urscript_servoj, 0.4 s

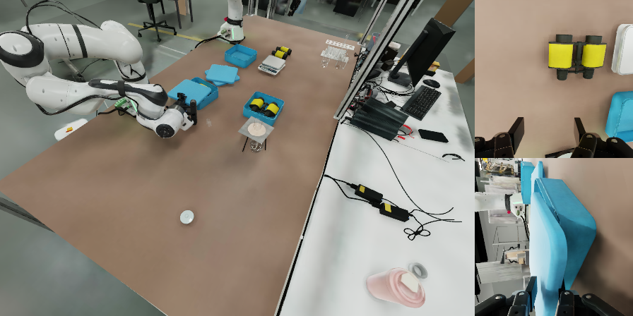R joints -115 78 57 -153 -34 111 -22, 197 -419 69, -42 86 -30, 14 -27 -95, 30. L joints 3 -8 15 -133 -6 108 22, 403 627 242, -22 -23 -95, -1 -97 24, 62. Camera 828 -1101 776, -23 55 -80, 88 46 7
servoj([-2.0022, 1.3572, 0.9897, -2.6681, -0.5872, 1.9341, -0.3814]) # right
rq_move(168) # right
servoj([0.0474, -0.1457, 0.2544, -2.3136, -0.1007, 1.8929, 0.3805]) # left
rq_move(76) # left

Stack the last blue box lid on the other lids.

servoj([-2.0971, 1.3208, 1.1244, -2.7514, -0.4947, 1.8990, -0.3216]) # right
rq_move(255) # right
rq_move(75) # left
